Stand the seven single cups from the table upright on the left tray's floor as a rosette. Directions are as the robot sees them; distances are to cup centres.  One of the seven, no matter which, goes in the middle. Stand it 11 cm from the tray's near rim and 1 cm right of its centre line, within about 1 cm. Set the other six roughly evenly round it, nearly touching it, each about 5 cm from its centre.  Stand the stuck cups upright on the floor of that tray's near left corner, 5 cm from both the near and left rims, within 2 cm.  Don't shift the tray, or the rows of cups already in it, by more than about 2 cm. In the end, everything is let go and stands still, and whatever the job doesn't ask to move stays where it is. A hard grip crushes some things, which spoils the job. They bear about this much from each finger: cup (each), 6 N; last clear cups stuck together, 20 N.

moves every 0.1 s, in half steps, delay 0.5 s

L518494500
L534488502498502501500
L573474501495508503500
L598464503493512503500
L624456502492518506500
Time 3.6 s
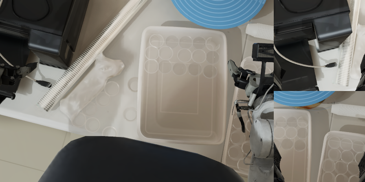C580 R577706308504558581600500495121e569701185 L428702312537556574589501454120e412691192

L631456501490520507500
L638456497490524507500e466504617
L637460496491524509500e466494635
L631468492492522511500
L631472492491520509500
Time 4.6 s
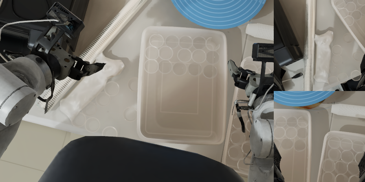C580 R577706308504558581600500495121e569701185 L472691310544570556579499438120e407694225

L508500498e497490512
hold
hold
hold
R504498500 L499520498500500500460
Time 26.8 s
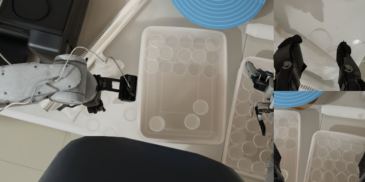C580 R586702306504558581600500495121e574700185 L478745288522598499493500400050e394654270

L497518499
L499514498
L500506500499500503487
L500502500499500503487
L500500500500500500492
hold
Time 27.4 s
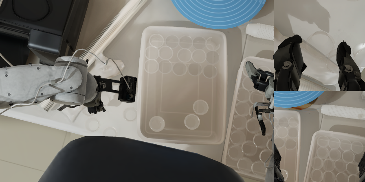C580 R586702306504558581600500495121e574700185 L477750288522597499492500400050e394656270

hold
hold
L500478500
L502458499
L527422496
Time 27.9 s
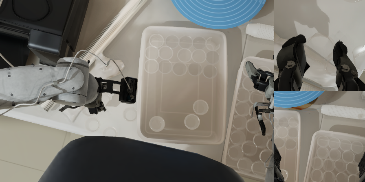C580 R586702306504558581600500495121e574700185 L477751288521598498492500400040e395656271

L548400493
L591412482e548508526
L621436470e583526536
L644464455
L645482456
L642500460
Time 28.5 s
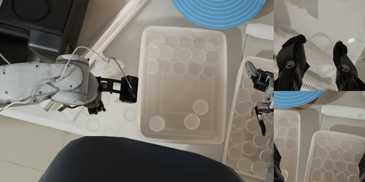C580 R586702306504558581600500495121e574700185 L479741286520598497493499400040e396654272

L640510459
L606538468
L577562475e582516491
L533562487e545508492
L511548495
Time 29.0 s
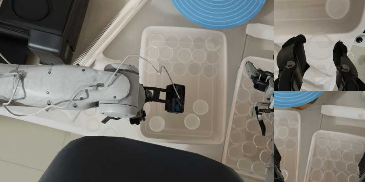C580 R586702306504558581600500495121e574700185 L509730278521598498493500400040e418659279

L503524501
L501510497
hold
hold
hold
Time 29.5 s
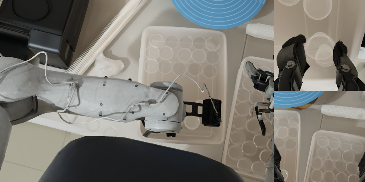C580 R586702306504558581600500495121e574700185 L530740272522598498492500400040e439664279

hold
L502514499
L500526500
L499532498
L499532498
L501524497
L499516498
L501506497500500500505
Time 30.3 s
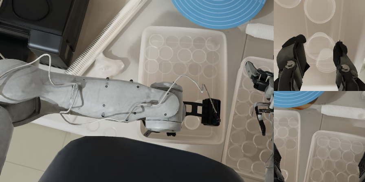C580 R586702306504558581600500495121e574700185 L530743272522598499492500400040e440664278

L499502498500500500505
hold
hold
hold
hold
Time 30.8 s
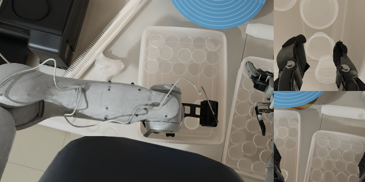C580 R586702306504558581600500495121e574700185 L530750272522598498492500400040e441667277

L498480501
L496458500
L468434508500508500500
L440422513502518499500
L400444522502530499506
L373470522501538497506
L354496524500540500500
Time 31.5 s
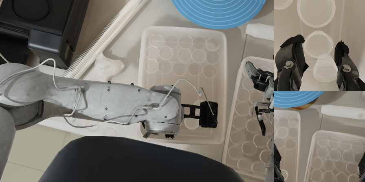C580 R586702306504558581600500495121e574700185 L529748271521598498492500400044e439666277

L353506520501544502500
L355512521501542502500
L355514521500540500500
L374522519500530500500e411482451
L394528514501522502500e432490454
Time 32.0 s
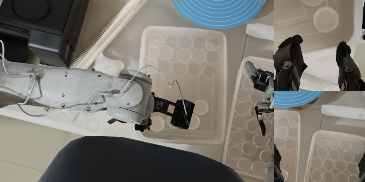C580 R586702306504558581600500495121e574700185 L511736274521598494472500404049e422658281

L438532505498514501500
L466532503498506501500
L485520500
L491508500
hold
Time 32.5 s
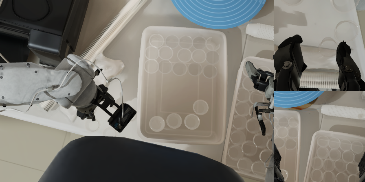C580 R586702306504558581600500495121e574700185 L474741280517598487437501422049e393649273

hold
L497510504
L495520504
L496524502
L498524501e513494514
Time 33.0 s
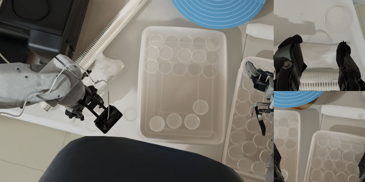C580 R586702306504558581600500495121e574700185 L467745280517598485433500425049e389649269

L500518500e514488516
L498510505
L500504504501500502488
L502502504501500502488
L502500504502500499492
hold
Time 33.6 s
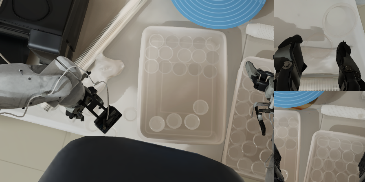C580 R586702306504558581600500495121e574700185 L467750280517597485434500425049e391650270

hold
hold
L501480502
L503462501
L525434506500498500500e503462516
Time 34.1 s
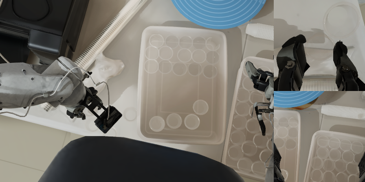C580 R586702306504558581600500495121e574700185 L467751280516598485433500425040e392649271

L545414512502494499500e515456526
L583422521504492498500
L609440522504488498500
L630464528504486498500
L633480529502484499500
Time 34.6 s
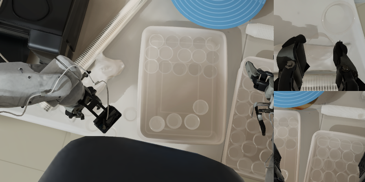C580 R586702306504558581600500495121e574700185 L467746280516598485434499424040e392647272

L634492528502482499500
L634496528502480499500e614538517
L635502525501480497500e615544506
L637506520498480496500
L631512520499482498500
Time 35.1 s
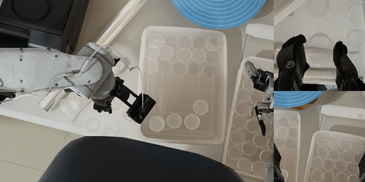C580 R586702306504558581600500495121e574700185 L490733284517598487444499417040e407643281

L629516521500484500500
L604530515500488500500
L581540513500490500500e590534460
L543542511500492500500e554532468
L522538499497494499500
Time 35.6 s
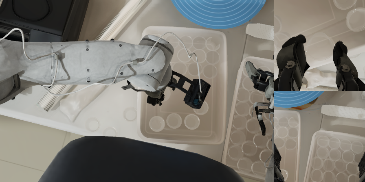C580 R586702306504558581600500495121e574700185 L523733290519598491458500409040e436650285

L506522499
L501508497
hold
hold
L502514499
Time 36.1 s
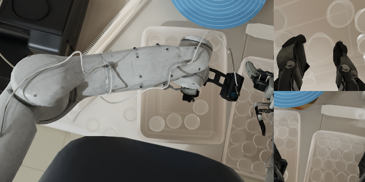C580 R586702306504558581600500495121e574700185 L543741294520598493466500406040e458656278

L500526500
L499534498
L501532497
L503524496
L501516497
L502508499500500500505
